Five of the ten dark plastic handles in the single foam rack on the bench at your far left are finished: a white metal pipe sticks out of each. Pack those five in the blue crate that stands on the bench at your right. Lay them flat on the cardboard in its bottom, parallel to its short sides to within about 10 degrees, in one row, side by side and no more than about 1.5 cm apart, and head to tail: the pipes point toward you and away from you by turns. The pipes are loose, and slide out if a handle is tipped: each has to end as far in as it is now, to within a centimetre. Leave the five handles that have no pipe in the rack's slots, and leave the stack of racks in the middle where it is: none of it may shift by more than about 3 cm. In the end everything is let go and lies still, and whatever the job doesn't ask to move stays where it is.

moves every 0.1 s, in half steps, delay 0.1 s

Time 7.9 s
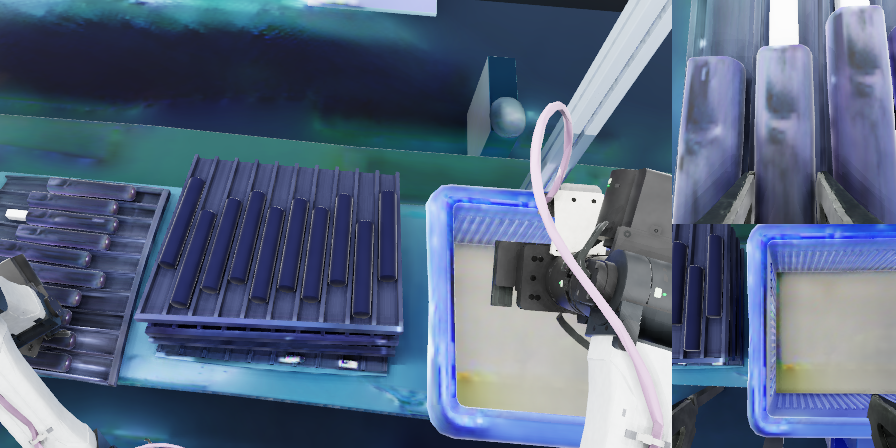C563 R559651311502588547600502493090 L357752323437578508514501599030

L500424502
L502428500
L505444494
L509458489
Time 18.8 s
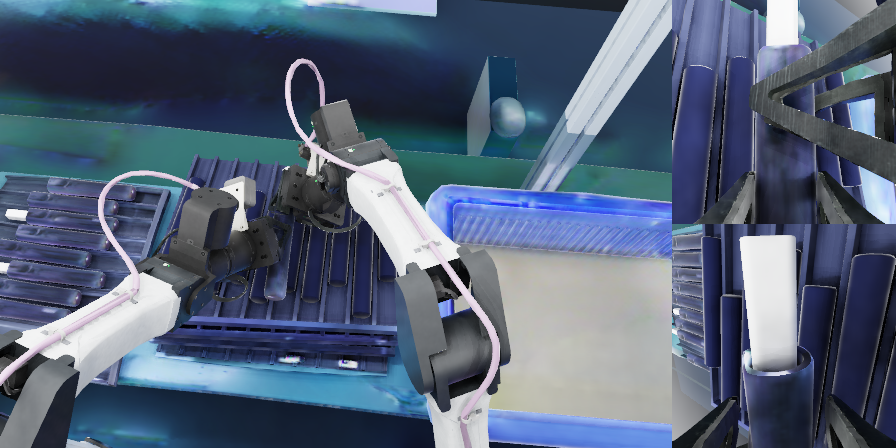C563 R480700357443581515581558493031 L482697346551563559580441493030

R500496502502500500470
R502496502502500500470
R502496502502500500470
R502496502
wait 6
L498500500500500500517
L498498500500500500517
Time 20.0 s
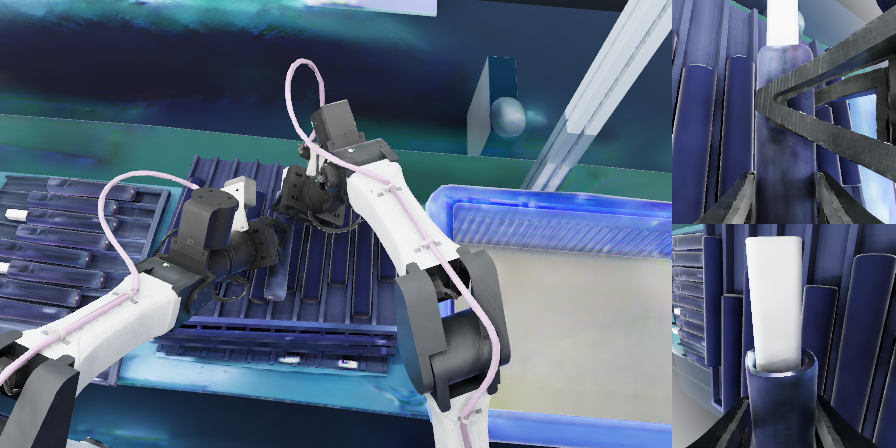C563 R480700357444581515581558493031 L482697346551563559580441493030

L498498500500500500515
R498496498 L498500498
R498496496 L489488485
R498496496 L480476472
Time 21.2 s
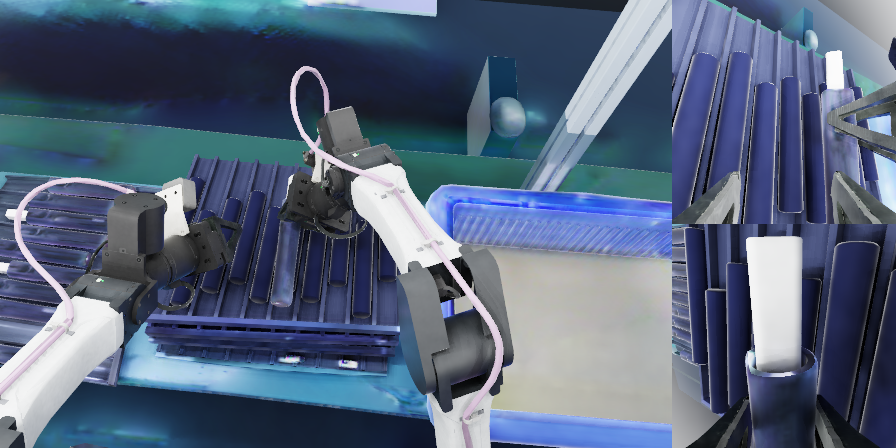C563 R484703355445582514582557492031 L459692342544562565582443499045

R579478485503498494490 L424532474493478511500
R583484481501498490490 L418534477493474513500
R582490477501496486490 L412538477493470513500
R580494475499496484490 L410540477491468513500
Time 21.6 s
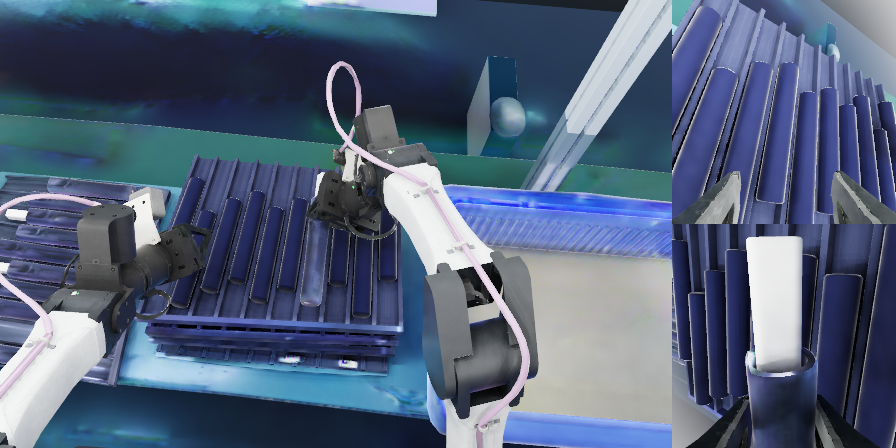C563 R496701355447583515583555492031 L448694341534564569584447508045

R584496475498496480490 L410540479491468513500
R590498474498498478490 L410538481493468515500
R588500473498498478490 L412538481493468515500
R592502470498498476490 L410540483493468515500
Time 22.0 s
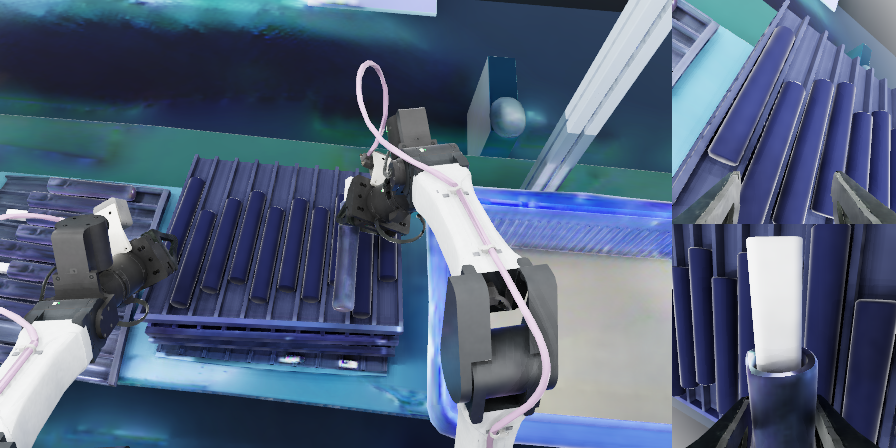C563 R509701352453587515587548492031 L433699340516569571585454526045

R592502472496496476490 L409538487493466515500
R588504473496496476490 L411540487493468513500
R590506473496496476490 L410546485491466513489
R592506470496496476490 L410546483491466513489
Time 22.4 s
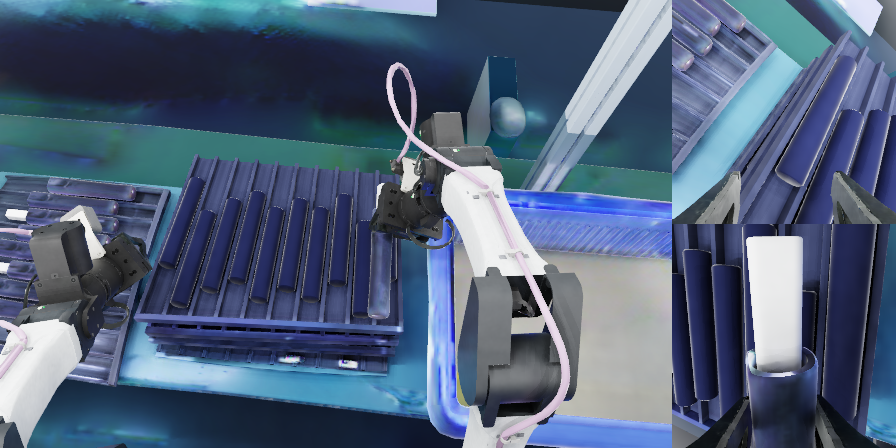C563 R521702350460591514591541492031 L421702340501570571583459539043

R588506471496496476490 L414544483491468513493
R590508471496498476490 L412544483491466513500
R590512469496498476490 L410546483491466513500
R588512469494498476490 L412544483491466511500
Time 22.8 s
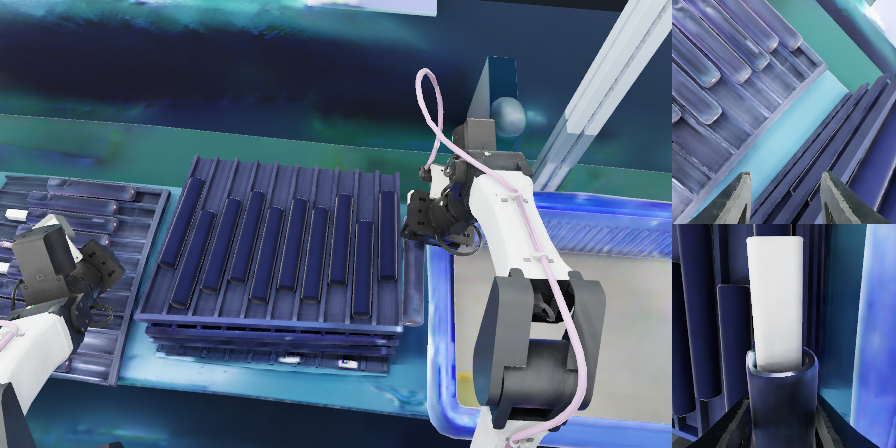C563 R535704347470594514595532492031 L406709339484573566576467555034

R588514471494496476490 L410542485491466511500
R588516473494496476490 L409536487491464511500
R584520471494496476490 L411530493493466513500
R586526471494498476490 L409528495495464512500
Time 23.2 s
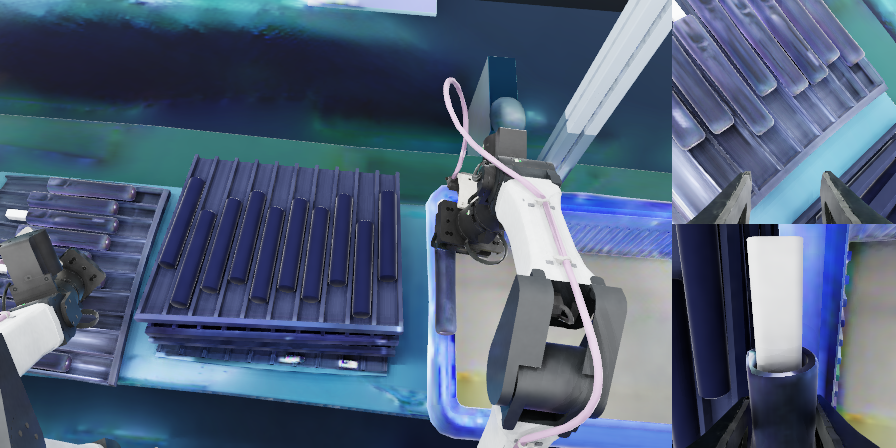C563 R548707344478597513597523492031 L393716338471576557568475569034

R586532475496498474490 L409530493495462512500
R583532479496498476490 L411532491493462511500
R581540481496496476490 L409534489493460509500
R577548484496496474490 L408536485491460509500
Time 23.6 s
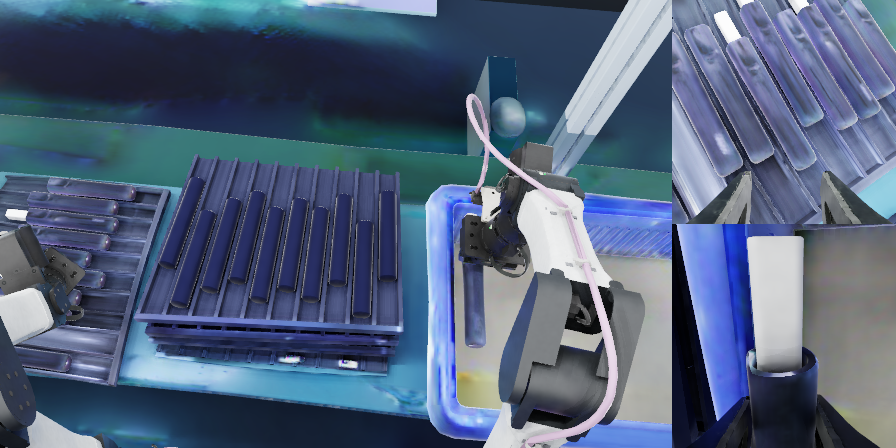C563 R560712342487598512599514492031 L381722338458577548558482579034

R573556482494498476490 L412538483491462509500
R565572483492498479490 L416544481489460507500
R559584485493498483490 L418548479489460507500
R553592484491498485490 L422548478489460507500
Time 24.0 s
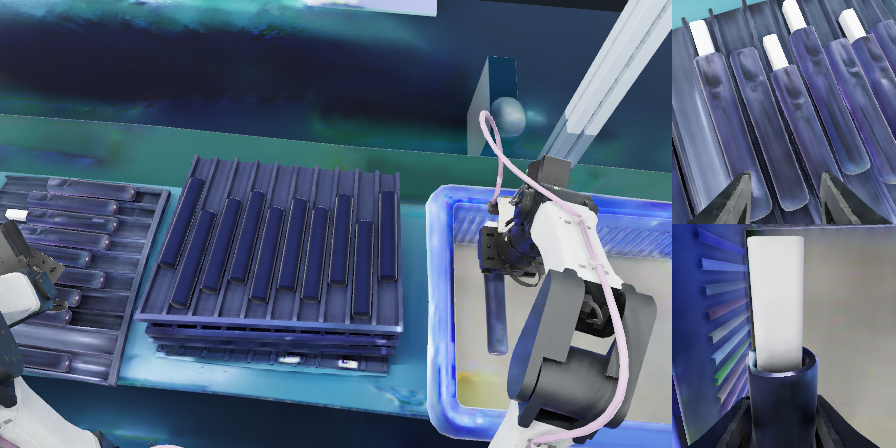C563 R568718340495599513600506492031 L369727338449577538546487588034

R539592487491498489490 L430552474488462505500
R531582491493500491490 L440552473488464505500
R522574494495500492490 L450550472488466503500
R519566492496500494490 L461546471488470501500
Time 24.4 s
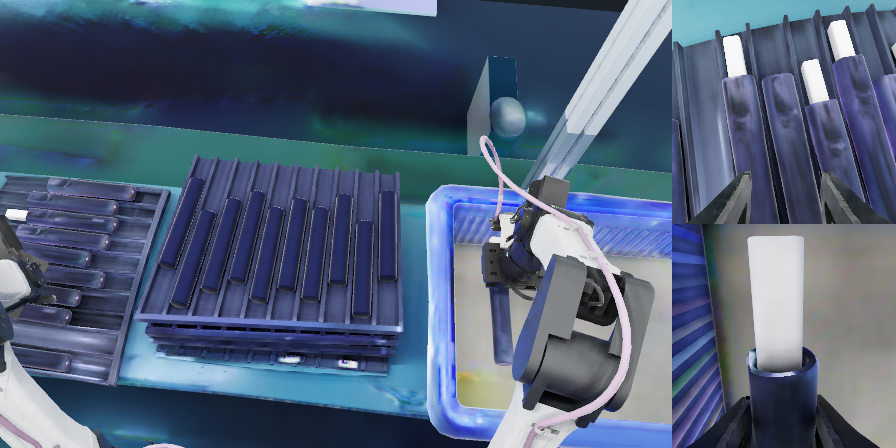C563 R573731339498599512600502493031 L357735339441577525531493595034

R517556491494500495490 L469540468488474501500
R515550489494500497490 L481540465488478499500
R511546487494500497490 L489540465488480499500
R509544483492502497490 L495540464488482497500
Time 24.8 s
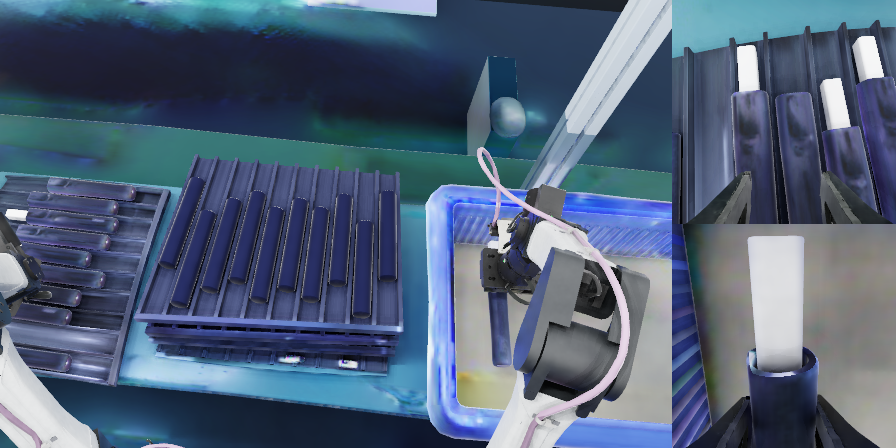C563 R574735340499599513600502493031 L353738339438576520524494597034

R509542483490502497490 L497538466490482497500
R509542483490502497490 L499536468490484497500
R508542481490502497490 L500536470490484497500
R506538481490502497490 L502532470490486497500
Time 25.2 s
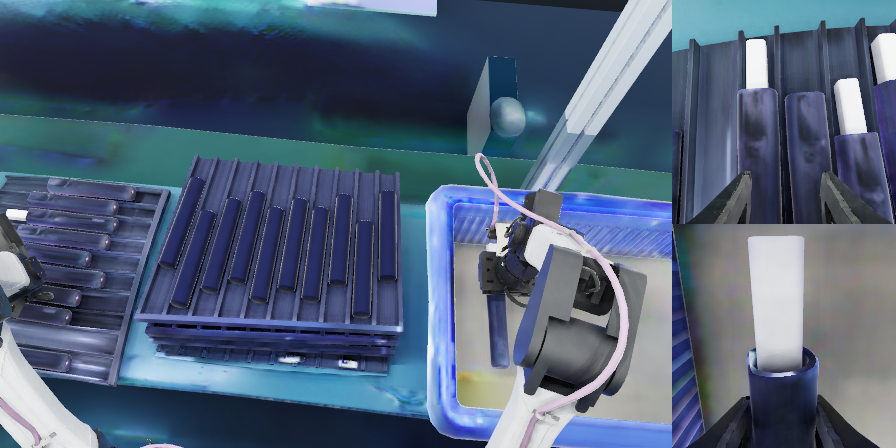C563 R574739340499599514600502494031 L352742338437576515519496598034

R506532481490502497490 L504526472490488497500
R506528479490502499490 L506522469490490497500
R506526479490502499490 L506520471492492497500
R506524477490502499490 L506520471492492497500
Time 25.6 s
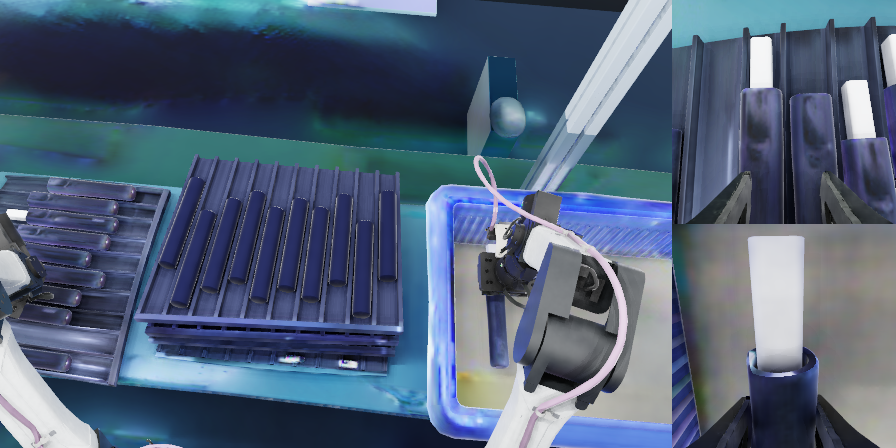C563 R574740341499599514600501494031 L351742338437576514517497598034

R506524477488502497490 L508520471492492497500
R504522480490502499490 L506520473492494497500
R503514486492500499490 L506514479494496499500
R501504492 L505510486
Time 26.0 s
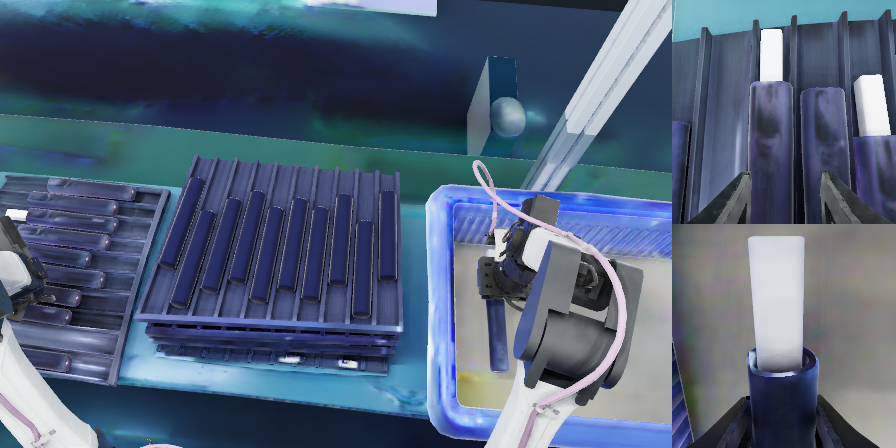C563 R575743339500599511600501493031 L352744336437577510515499599034

R502500496 L503506490
L501504494
L500502496
hold
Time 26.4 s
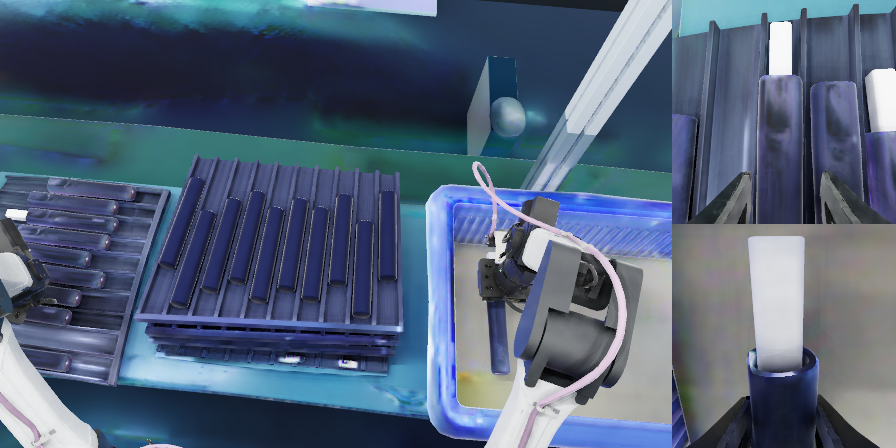C563 R575743338501600510600500493031 L352745335437577509514500599034

hold
hold
hold
R500498504
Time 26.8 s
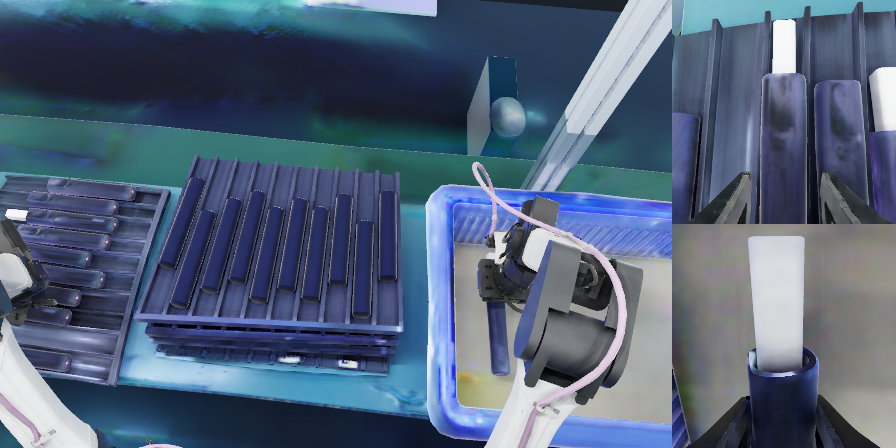C563 R575743338500600509600500493031 L352745334437577509514500599034

R500504504 L500502500
R498510504 L502506496
R498518504 L502514496
R498524504 L500520500
R500524506 L498520504
R500526506 L497520506
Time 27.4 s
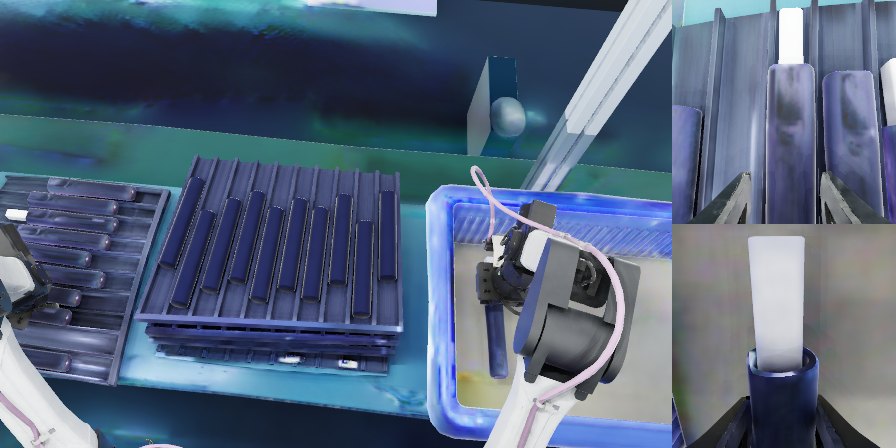C563 R574746337500600508600501493031 L353748333438578508514501599034

R500522506 L495514508
R500520506 L495512510
R498518504 L495510510
R498516504 L495514508
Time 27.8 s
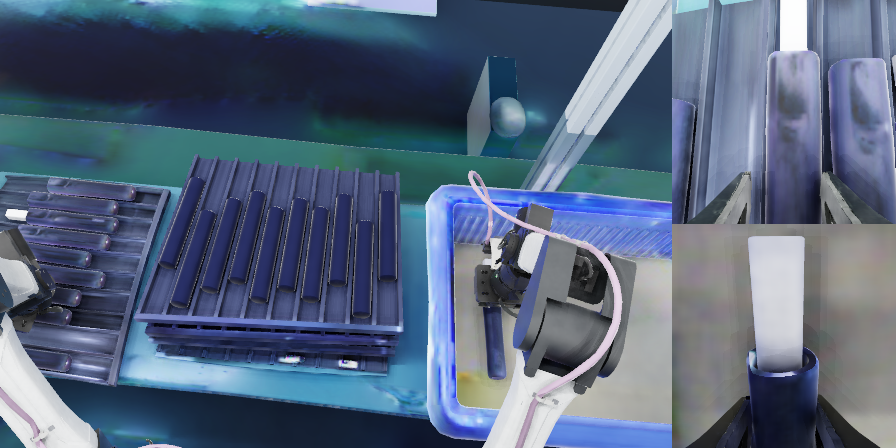C563 R575749338500600508600500493031 L353751333437577508514500599034

R498514502 L497514508
R498514500 L497514506
R498512500 L498512504
R498512500 L498510504
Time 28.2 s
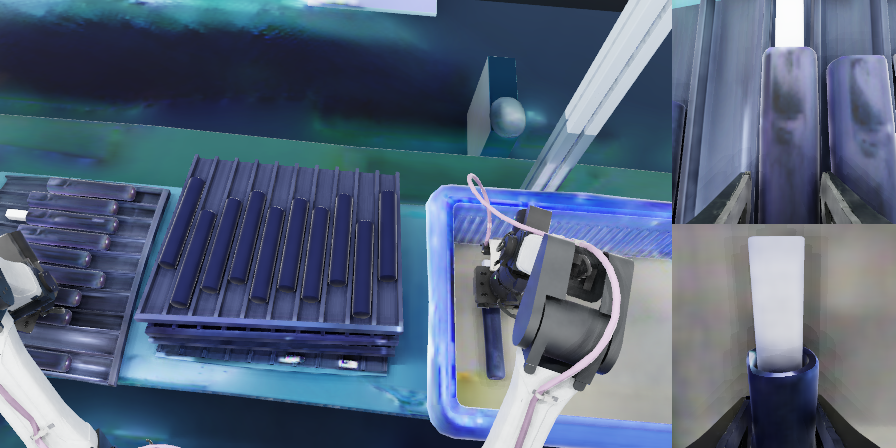C563 R575751338500600509600500493031 L352753334437577510514499599034

R498512498 L498508502
R498512498 L498506504
R498510498 L498506502498502498465
R498508498 L500506502498502498465
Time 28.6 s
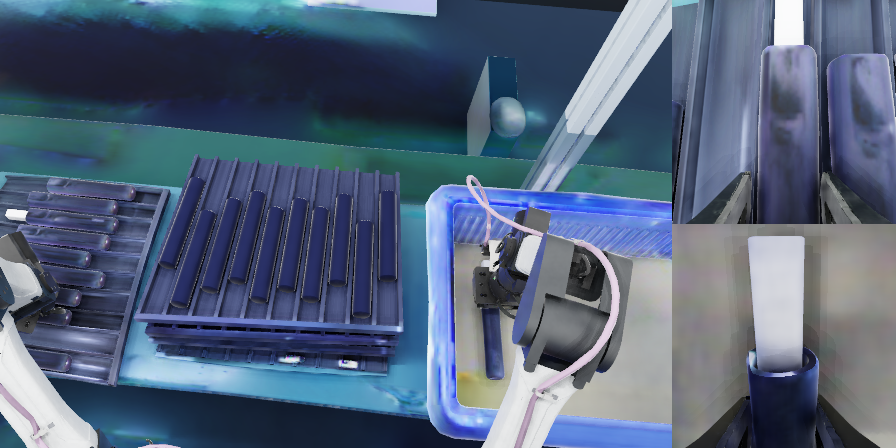C563 R575752338500600509600500493031 L352753334436577510514499599030

R498506498502500500514 L500506502498502498470
R498506498502500500506 L500504502498502498470
R498506498502500500505 L500498502498502498470
R500502498 L500492502
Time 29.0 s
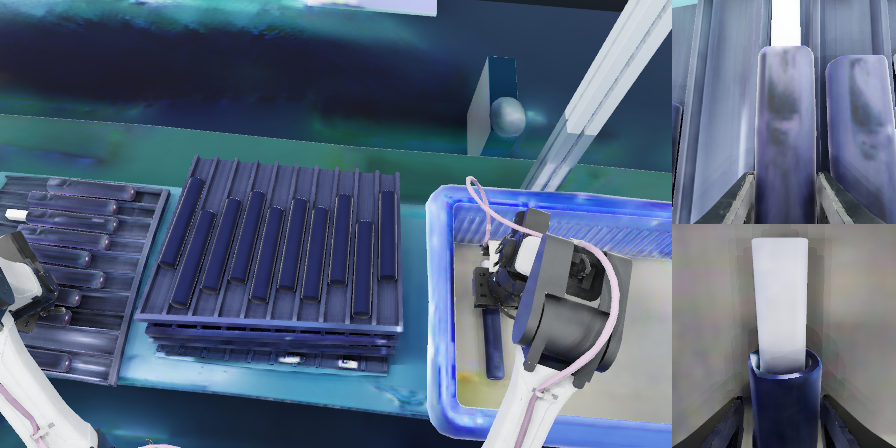C563 R575753338501600510600500493037 L352753334437577509514499599030

R500496498 L500482502
R502492498 L500472502
R504484498 L502452502
R506476498 L502432502
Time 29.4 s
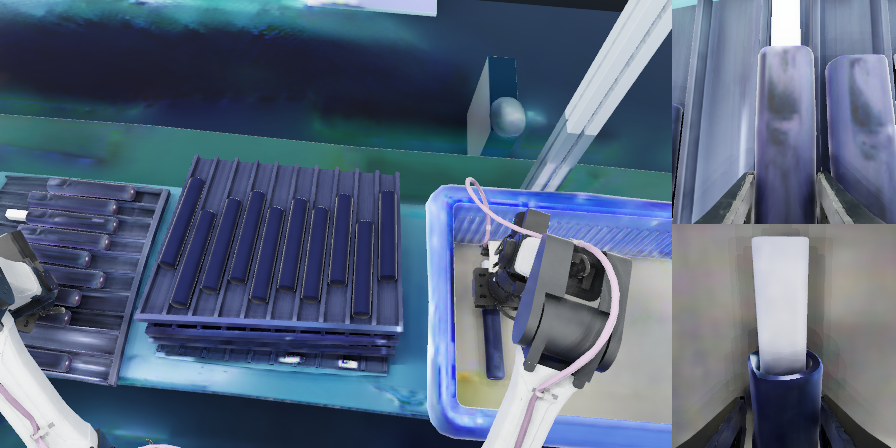C563 R575753338501600510600500493037 L352753334437577509514500599030

R508460497 L500420502
R510442499 L498416504
R510420503 L497426508
R513406511 L499438508
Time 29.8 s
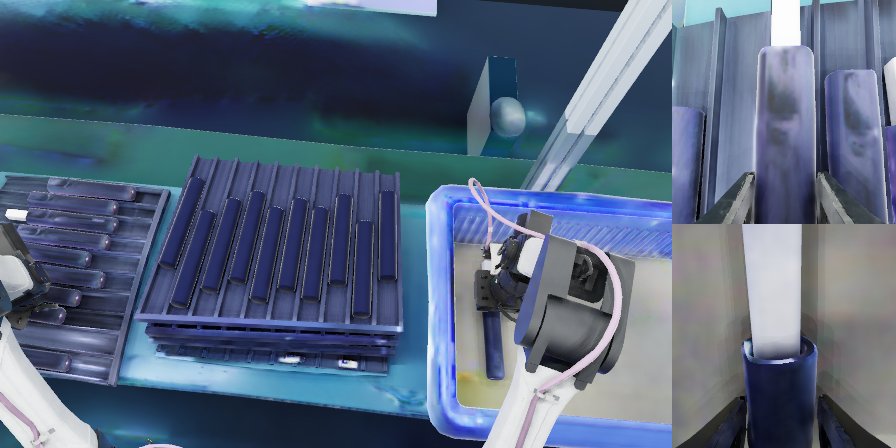C563 R575752336500600508600501493037 L352746333438578507514502599030

R513406515506500498500 L501450508
R511422515 L499454508506500501490
R507434507 L497456510508500503490
R502440504 L495456514510500505490
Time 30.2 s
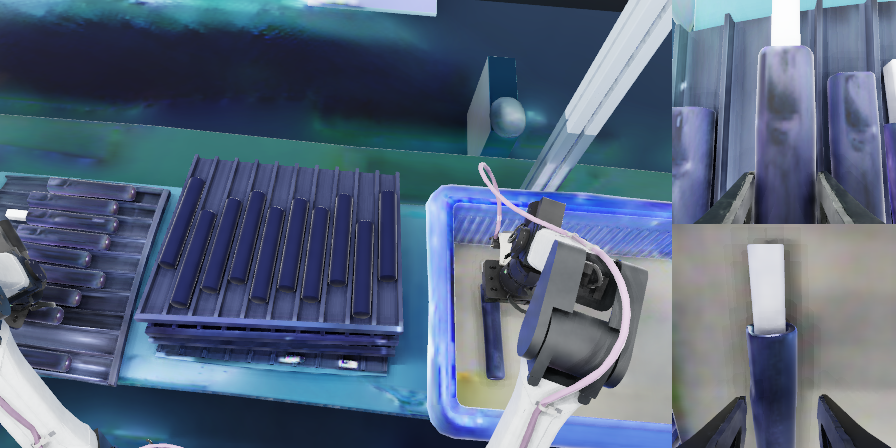C563 R577742337500600508600500493037 L353745332440579505514505599030

R502440506 L493456517510500505490
R505438512 L492456519512500505490
R507440515506500498500 L492456519513500507490
R507442515506500498500 L492458519513500507490
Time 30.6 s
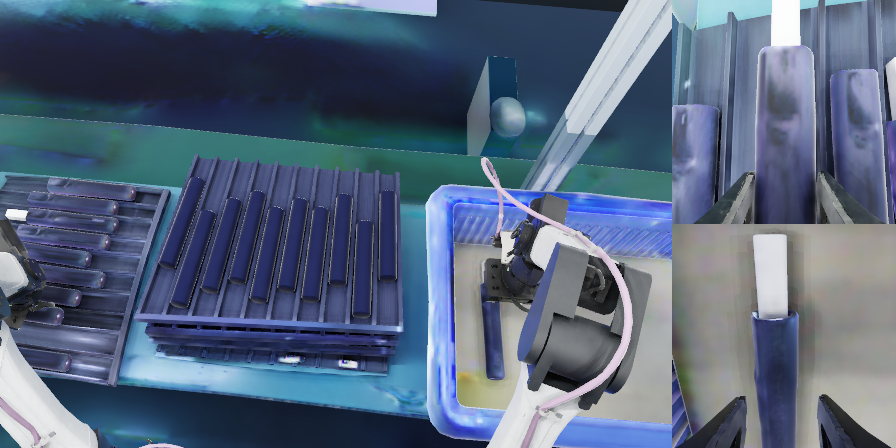C563 R576739336500600507600501493037 L353742332439579506514504599030

R507442513506500498500 L495472512508500505490
R505444512508500497500 L499490506
R505450512508500497500
R505454512508500497500 L502504502
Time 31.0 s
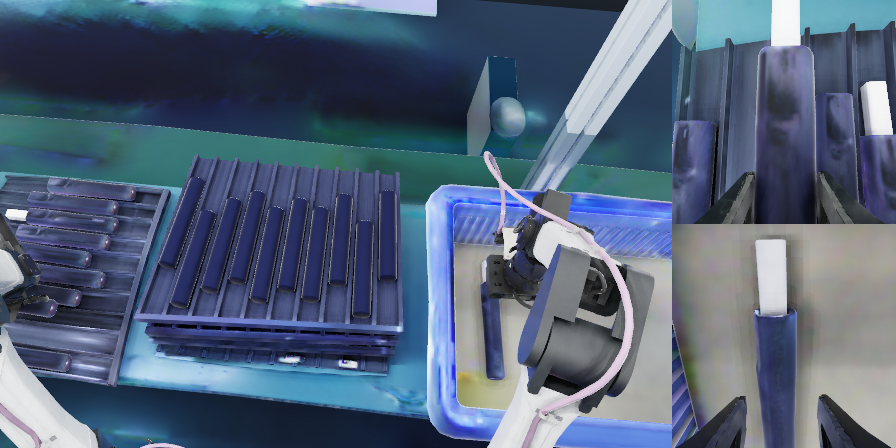C563 R577736337500600507600501493037 L352739334437578508514501599030

R505460512506500498500
R505462512506500498500
R505462512506500498500
R505462514508500497500
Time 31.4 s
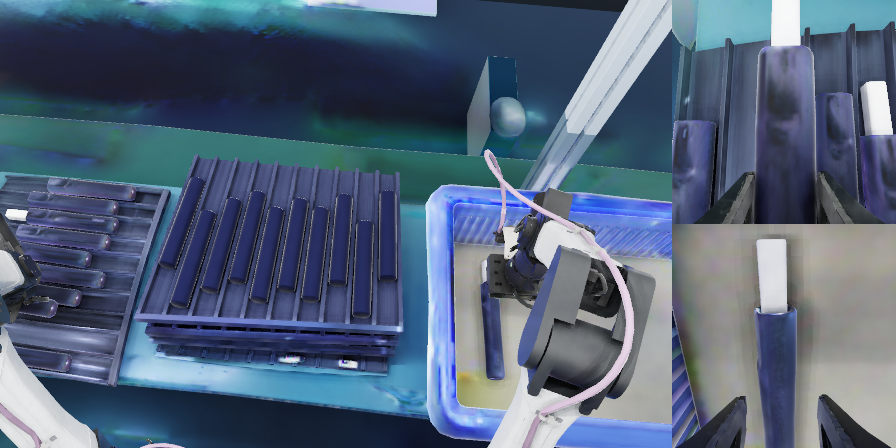C563 R576736336500600507600501493037 L352739334437577509514500599030

R505466514508500497500
R505476510
R502492504
hold
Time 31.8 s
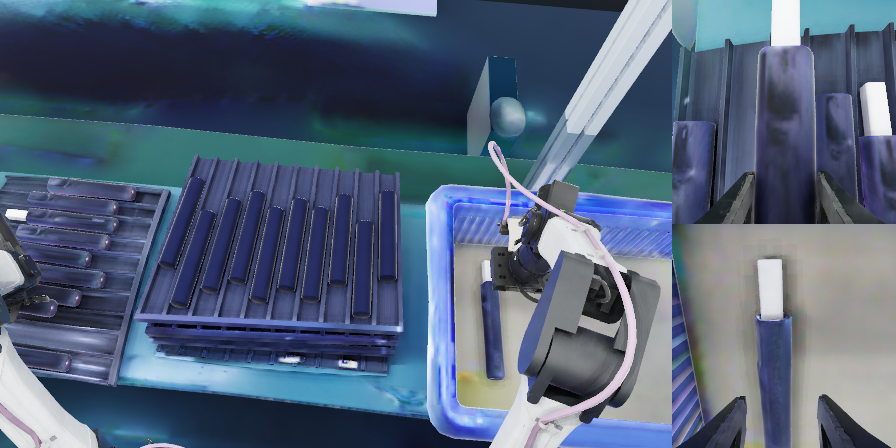C563 R577731339501599511600500493037 L352739334437577509514500599030

R500504496
R500504498
R500504498
R500504498
R500504498
R500504498
R498504498
R498504498
R498504498
R498494498500492498500 L502486500500508498490
R498484498500486494500 L504470500500518498490
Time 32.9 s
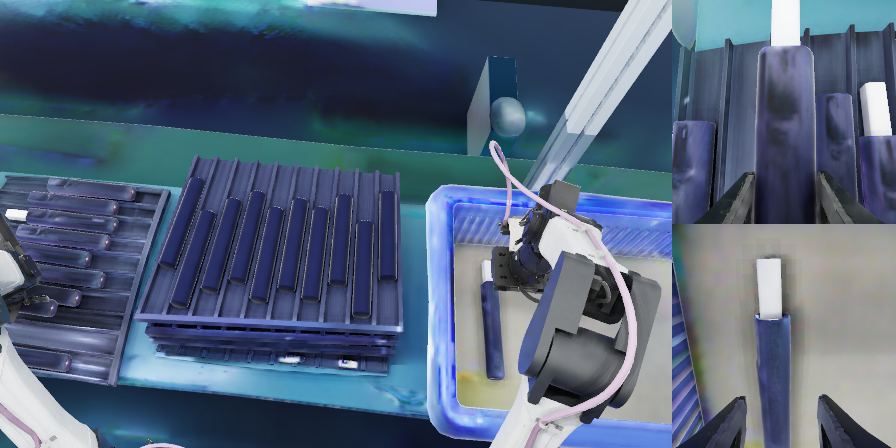C563 R577731338501599510600500493037 L352739334437577509514500599030

R496464498501474488500 L524444504502534498490
R492444499504464482500 L541416507504546500490
R486432501508456477525 L553398516508554503490
R474430502508452475525 L562398525510560503490
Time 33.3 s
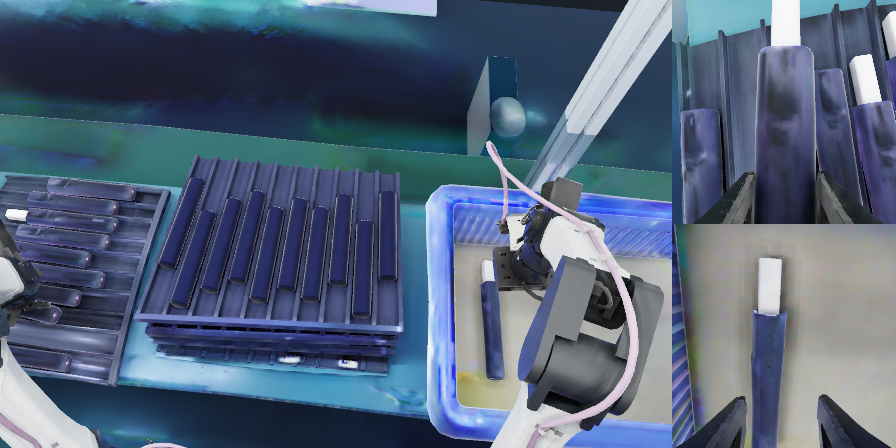C563 R578726338505599512600495504042 L357734332441579516528501596030

R466442501508450475514 L572416526508562501490
R466452499506452477500 L582432525506562500490
R476466498505464484500 L566452519504548500490
R476466506509466483500 L567456515502548500490
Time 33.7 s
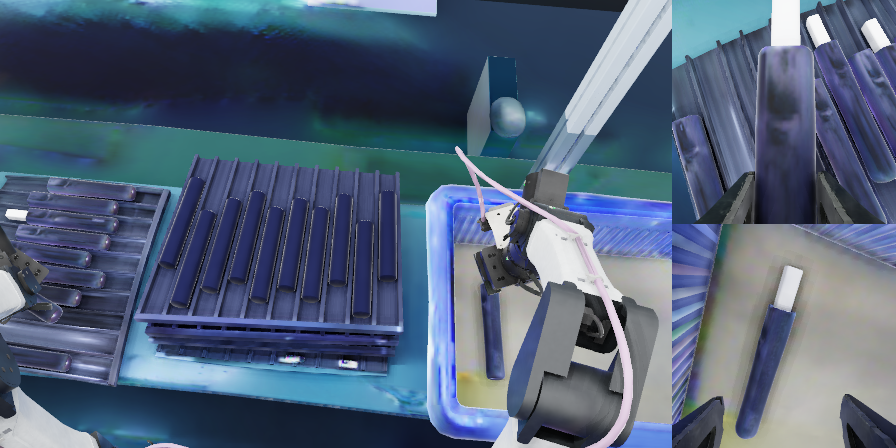C563 R572718337511598517595485527061 L367721335448578535552496586030

R470466506512464481500 L573456512502550498490
R470470506511468485500 L565462507502542498490
R467466513515466485500 L573456510502544498490
R467464517517464483500 L579458510502548498490
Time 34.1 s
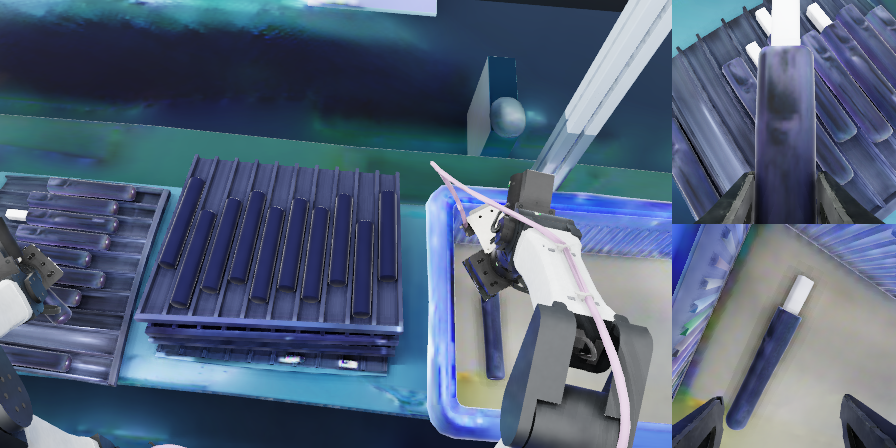C563 R568713337514596524587477543061 L377715336457577547569495572030

R471472510513470485500 L571468504502542498490
R463468513515466485500 L575466504502544498490
R461468517519462486500 L581464505502548498490
R467474513517468489500 L570470502502542498490
